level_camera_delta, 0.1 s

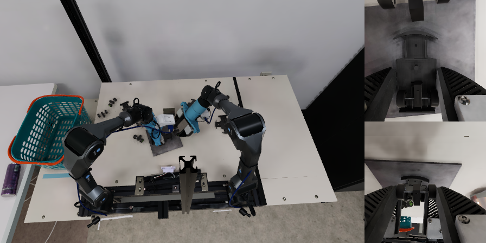R -21 855 455, -54 82 -20, 37 2 -93, 50. L -109 897 434, 21 98 4, 26 -1 -97, 49. Camera 1061, -1 86 50, 100 1 0

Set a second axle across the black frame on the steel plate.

R462510492493514506490 L500500500500500500487
